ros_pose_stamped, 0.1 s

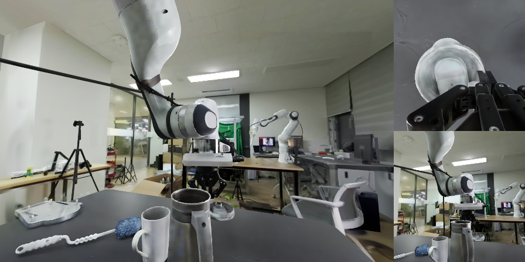R 631 -116 135, 2 -1 -100, -26 96 -1, 6. Camera 190 -279 344, 91 42 8, 42 -91 1
pose: {position: {x: 0.6314, y: -0.1164, z: 0.1351}, orientation: {x: -0.133, y: 0.991, z: -0.006, w: 0.007}}
gripper: {position: 0.0060}

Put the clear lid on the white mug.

pose: {position: {x: 0.5935, y: -0.0725, z: 0.1681}, orientation: {x: -0.129, y: 0.992, z: 0.001, w: -0.002}}
gripper: {position: 0.0000}
